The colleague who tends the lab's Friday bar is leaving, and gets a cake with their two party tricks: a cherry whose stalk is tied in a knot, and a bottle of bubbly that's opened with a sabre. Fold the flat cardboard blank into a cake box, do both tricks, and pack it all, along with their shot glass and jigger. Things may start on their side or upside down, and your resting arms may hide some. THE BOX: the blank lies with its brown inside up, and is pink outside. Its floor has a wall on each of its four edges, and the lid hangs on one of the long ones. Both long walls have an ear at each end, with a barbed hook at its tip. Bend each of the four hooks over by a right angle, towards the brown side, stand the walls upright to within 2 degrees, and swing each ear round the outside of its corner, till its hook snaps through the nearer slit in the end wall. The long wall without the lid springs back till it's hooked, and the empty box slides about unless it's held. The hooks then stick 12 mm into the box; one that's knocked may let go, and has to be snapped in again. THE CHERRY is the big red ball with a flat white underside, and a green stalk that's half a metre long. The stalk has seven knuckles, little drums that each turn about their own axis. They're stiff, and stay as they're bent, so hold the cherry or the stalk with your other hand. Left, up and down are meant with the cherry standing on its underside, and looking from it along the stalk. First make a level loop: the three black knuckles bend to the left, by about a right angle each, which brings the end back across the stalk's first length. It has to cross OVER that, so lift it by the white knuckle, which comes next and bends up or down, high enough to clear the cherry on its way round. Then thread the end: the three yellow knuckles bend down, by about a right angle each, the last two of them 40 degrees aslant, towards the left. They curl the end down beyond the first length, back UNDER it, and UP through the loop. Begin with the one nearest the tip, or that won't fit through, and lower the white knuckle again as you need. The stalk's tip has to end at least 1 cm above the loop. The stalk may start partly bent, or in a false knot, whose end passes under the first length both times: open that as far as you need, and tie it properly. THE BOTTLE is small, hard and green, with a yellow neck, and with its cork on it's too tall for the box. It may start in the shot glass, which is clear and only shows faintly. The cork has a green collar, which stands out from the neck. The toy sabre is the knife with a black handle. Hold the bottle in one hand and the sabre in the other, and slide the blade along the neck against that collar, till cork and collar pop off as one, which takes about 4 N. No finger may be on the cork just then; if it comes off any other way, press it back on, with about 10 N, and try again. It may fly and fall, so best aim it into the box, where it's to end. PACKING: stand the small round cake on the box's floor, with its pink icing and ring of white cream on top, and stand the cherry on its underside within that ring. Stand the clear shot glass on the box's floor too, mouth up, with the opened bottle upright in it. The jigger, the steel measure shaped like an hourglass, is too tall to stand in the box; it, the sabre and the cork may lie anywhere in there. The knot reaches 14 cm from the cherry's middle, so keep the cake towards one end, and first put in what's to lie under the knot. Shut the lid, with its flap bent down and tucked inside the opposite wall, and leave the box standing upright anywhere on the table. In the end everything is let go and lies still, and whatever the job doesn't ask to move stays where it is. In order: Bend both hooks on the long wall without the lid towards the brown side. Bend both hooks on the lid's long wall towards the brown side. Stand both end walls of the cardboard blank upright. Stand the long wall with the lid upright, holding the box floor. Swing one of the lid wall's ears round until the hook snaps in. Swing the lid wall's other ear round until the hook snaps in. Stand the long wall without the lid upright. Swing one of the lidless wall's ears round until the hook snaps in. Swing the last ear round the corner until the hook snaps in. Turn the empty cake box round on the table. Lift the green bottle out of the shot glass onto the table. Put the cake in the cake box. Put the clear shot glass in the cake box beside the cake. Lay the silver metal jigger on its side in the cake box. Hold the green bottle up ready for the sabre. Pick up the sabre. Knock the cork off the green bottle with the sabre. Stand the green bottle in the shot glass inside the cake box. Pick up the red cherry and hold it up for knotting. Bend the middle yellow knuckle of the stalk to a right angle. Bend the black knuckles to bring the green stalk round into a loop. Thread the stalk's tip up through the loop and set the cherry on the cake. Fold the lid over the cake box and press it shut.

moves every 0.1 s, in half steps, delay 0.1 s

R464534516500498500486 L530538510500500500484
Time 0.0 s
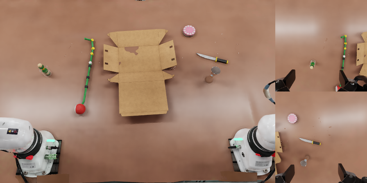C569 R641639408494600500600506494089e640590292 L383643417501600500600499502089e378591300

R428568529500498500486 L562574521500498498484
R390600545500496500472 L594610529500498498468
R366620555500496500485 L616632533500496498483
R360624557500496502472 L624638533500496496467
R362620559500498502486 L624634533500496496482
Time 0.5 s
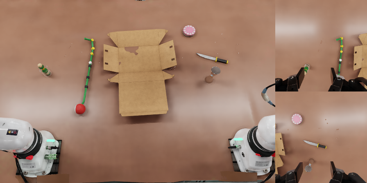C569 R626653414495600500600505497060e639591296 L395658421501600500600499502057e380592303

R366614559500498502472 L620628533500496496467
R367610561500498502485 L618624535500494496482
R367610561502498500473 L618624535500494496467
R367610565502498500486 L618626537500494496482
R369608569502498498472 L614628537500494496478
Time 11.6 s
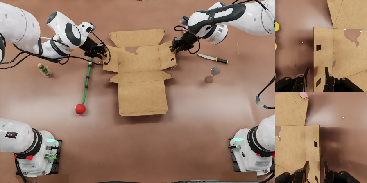C569 R553742406451587496587549506035e628609331 L453742398547588501588453506034e390602321

R506500496 L500502508
R504498496 L500502508
R502498498 L500502508
R502498498 L500504506
R502498498 L500504502
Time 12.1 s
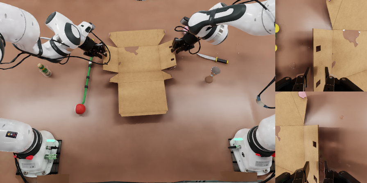C569 R554742406451587496587549506035e629609331 L453741399549587502587451505034e390602321

R502498498 L502506502
R502498498 L502506500
R502498498 L502506500
R502498498 L502506502
R502498498 L500506502
R492506498 L506514502
R482516496 L512524502
R474526496 L518534504
R468536498 L522540506
R472534500 L518532506
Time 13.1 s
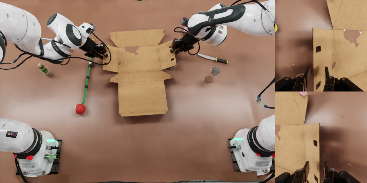C569 R553743405451587497587549506035e628609331 L454744399549587502587451505034e390603323

R478528504 L514522506
R472502508500502490500 L520494506500500510500
R464478510500502482500 L528470506500500518500
R452462510500502470500 L540456504500498532500
R444450506502502460500 L548444500500498540500
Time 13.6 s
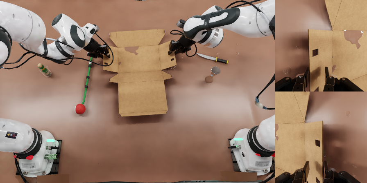C569 R549745405456590497590544506035e624610330 L457745400543590501590457505034e394605324

R436446499500502456500 L558440496498498544500
R426446495500502454500 L568438493498498544500
R420458497502502454500 L572450495498498544500
R422472501502502454500 L570462499498496546500
R424488507502502456500 L570478503498496544500
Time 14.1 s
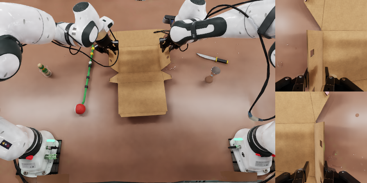C569 R539736402479598498598521507035e613609324 L467737400520598500598480504034e403604319

R424500515502502458500 L570492513500496542500
R426514523504502470500 L568506519502496530500
R428524527504502480500 L566516525504496520500
R450526530504502486500 L544516522504496512500
R468520528504504490500 L526510520506496510500
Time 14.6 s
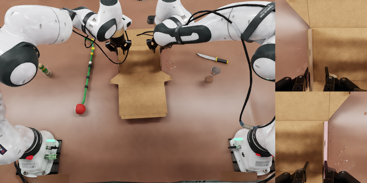C569 R527734400496600497600504508035e604613323 L479735399503600497600497504034e412609319

R496506528506504492506 L498496514506496508507
R518492524506504492506 L476484508506496508507
R534480522506502492511 L460472504506496508512
R550472520506502492505 L444462502506496508505
R548446516504502492506 L446436498504496508506
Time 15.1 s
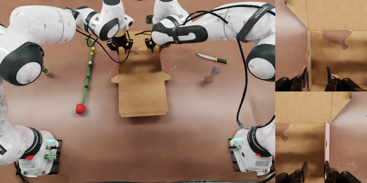C569 R528734402497600498600503507043e603614324 L479735401503600497600497505044e413610320

R542426508504500492500 L452414492504498508500
R540414476512476508486 L508430480482496494477
R540412446522454524486 L560456470462496478476
R547434412526442536476 L600490469448494468460
R561456388528440538490 L620520481446496466475
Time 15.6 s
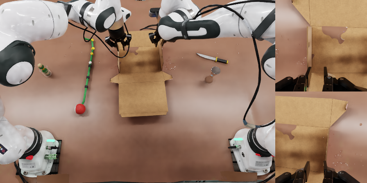C569 R530722402488599503597512520032e609607318 L481724398510599488599491508026e410608319

R567482383526448532483 L608562499458496476478
R567498389524454528493 L596594507470498484493
R557508402520460522487 L576612509484498492500
R547512418518464520494 L564614507490500498500
R537514430516468518489 L544596508
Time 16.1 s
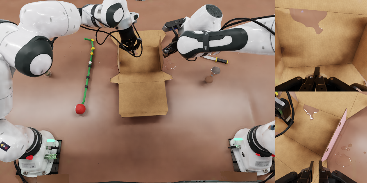C569 R539720381460591509579529554008e622594301 L499738395525591466597479514000e415623332

R529514438516470518494 L532578510
R522516440516470518492 L520560510
R518516442514470518500 L512550508
R516518444514470520500 L508532504
R514520446514470522500 L506520502
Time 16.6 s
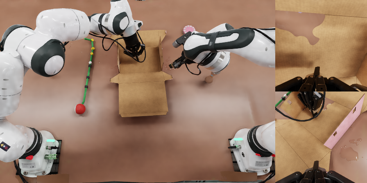C569 R544725370449586508564532569000e624592296 L502749396525590465597479514000e419633337

R512524444514466524500 L506510502
R508528442512464526500 L506506502
R506536444514460530500 L504506500
R504544446514458532500 L504506500
R488558458512462530500 L504508498
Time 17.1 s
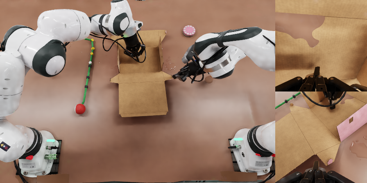C569 R549733358436577503543532585000e625592297 L502750396525590465597478514000e419634337

R474572472510466528500 L504508498
R468556488504478520500 L504508498
R468538502500488514500 L502508500
R470516514498496508500 L502508500
R470500520500498508500 L502508500
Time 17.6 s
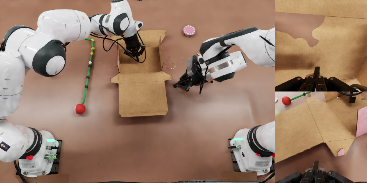C569 R549744351428569496524531592000e623595306 L503750396525590465597478514000e419634337

R474492520500500508500 L502508500
R476492516500500506500 L502506502
R478494514498500506500 L500506502
R478494514498500506500 L498504504
R478494514498500506500 L496504504
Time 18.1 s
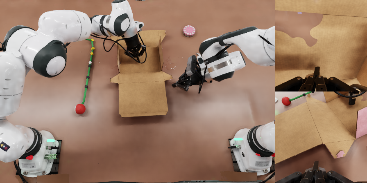C569 R549744352428569496524530592000e623596307 L503751396525590465597478514000e419634337

R478494514498500506500 L496502506
R478494514498500506500 L496502504
R478494514498500506500 L496502504
R482498512 L496504504
R488502508 L496504504
R494506502 L496504504
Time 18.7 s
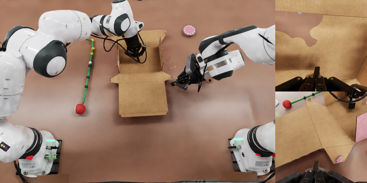C569 R547742353426567496523531592000e623596307 L503751396525590465597478514000e419634337

R496506498 L496502504
R496504498 L496502504
R496504498 L496502504
R496504498 L496502502
R496504498 L496502502
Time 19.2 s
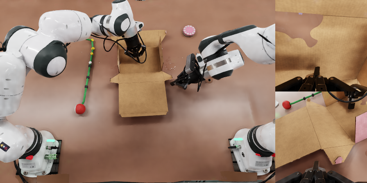C569 R546743354426567496523531592000e623596308 L503751396525590465597479514000e420634337

R498502498
R498502498
R498502498
R498502496
R498502496
R486514494 L500506500
R476524492 L502512500
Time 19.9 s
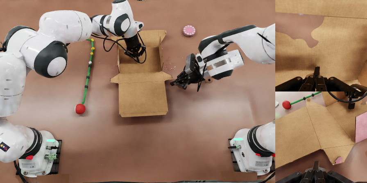C569 R546743354426567496523531592000e622597309 L503751396524591466597479514000e420634337

R468534492 L502518498
R464542492 L504524498
R464548492 L504524498
R464550494 L504524498
R500500500500500500500 L500500500
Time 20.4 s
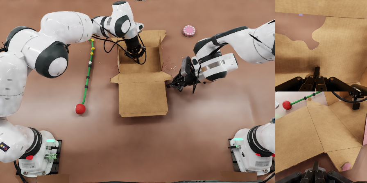C569 R540747352425565495523533592000e619599313 L503753396524591466597480514000e420635337

R500500500
R506490502
R506490500
R506490500
R506490500 L500506500
R506490500 L502512498
R504490500 L504516498
R504490500 L504522498
R504490500 L506528496
R504490500 L506532496
R500498500504500498500 L508538496
R494506498506500496500 L508544494
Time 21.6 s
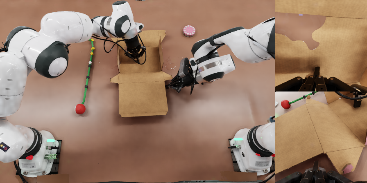C569 R539749352424565495523533591000e618601315 L503753396524591466597480514000e420635337

R494508496504500494500 L510548494
R496508498504500494500 L510554494
R496508498 L510554494
R496508500 L510554494
R498508500 L510554494
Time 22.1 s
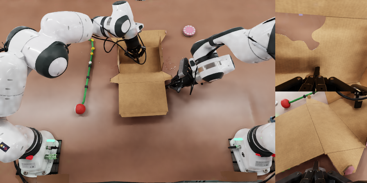C569 R539749352425566496523532592000e618601315 L503753396524591466597480514000e420635337

R498508500 L510554494
R490486506 L510554494
R484466510 L510554494
R484446520 L510554494
R488432526 L510554494
R488426536 L510554494
R486420544 L510554494
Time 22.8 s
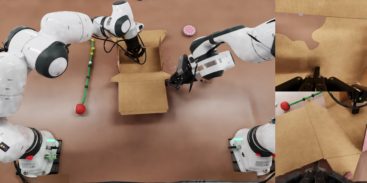C569 R538744355426567496523531592000e619599312 L503753396524591466597480514000e420635337

R484424556 L510554494
R481428562 L510554494
R479436570 L510554494
R477442576 L510554494
R475448582 L510554494
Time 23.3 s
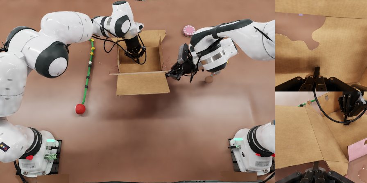C569 R538734365428569497524530592000e622596308 L503753396524591466597479514000e420635337

R473454586498502506500 L510554492
R467462584498500508500 L508554492
R463470582498500508500 L508554492
R461480562496500506500 L508554490
R462488544496500506500 L508554490
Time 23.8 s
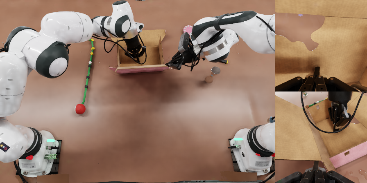C569 R539729377428569498525529593000e623597309 L503753396524591466597479514000e420636337

R460492528496500506500 L508554490
R462492520496498506500 L508554490
R462492518496498506500 L508554490
R462492518496498506500 L508554490
R462492518496500506500 L508554490
R462492518496500506500 L508554490
R462492518496500506500 L508554490
R462492518496500506500 L508554490
R462492518496500506500 L508554490
R462492518496500506500 L508554490
R462492518496500506500 L508554490
R462492518496500506500 L508554490
R476484506496500506500 L508554490
R492474496496500506500 L508554490
R508462486496500506500 L508554490
R524452478496500506500 L508554490
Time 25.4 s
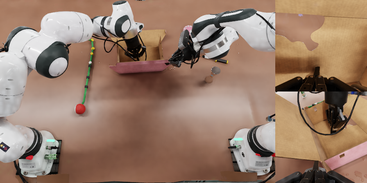C569 R539728378427569498525529592000e623597309 L503753396524591466597479514000e420636337

R530438492 L508554490
R536434508 L508554490
R530448512494504496500 L508554490
R522466510492506494500 L508554490
R512484502486514490514 L508554490
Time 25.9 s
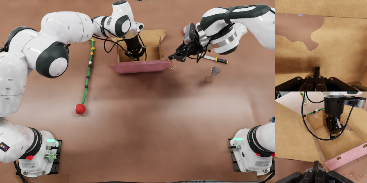C569 R542718381426567499525530592000e627594304 L503753396524591466597479514000e420636337

R506496498482520486505 L508554490
R504500500478532480509 L508554490
R500502504476540476500 L508554490
R494502502472550470513 L508554490
R490502500468558466508 L508554490
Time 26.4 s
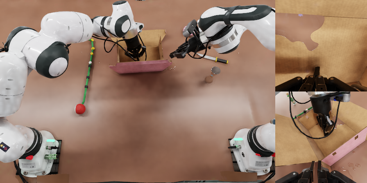C569 R544717383432573502544538582011e627593301 L503753396524591466597479514000e420636337

R488504498466560466517 L508554490
R488502498474550472509 L508554490
R490504500474550474509 L508554490
R492504504478542480500 L508554490
R492506506476546478509 L508554490
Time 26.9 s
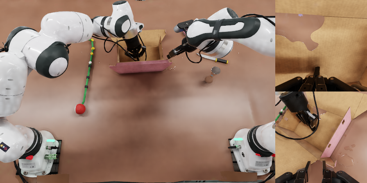C569 R543717382451587507577539551028e625592298 L503753396524591466597479514000e420636337

R490506508480540480509 L508554490
R486508508476546476508 L508554490
R486510506480538482500 L508554490
R482514506472548476508 L508554490
R482520508466556472508 L508554490
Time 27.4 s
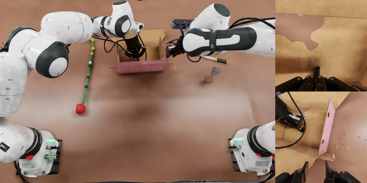C569 R542716382464593507591533525037e624593299 L503753396524591466597479514000e420636337

R478524510458570464518 L508554490
R472528514452580460511 L508554490
R470532516454578458518 L508554490
R470534520456574460508 L508554490
R474538522462566462513 L508554490
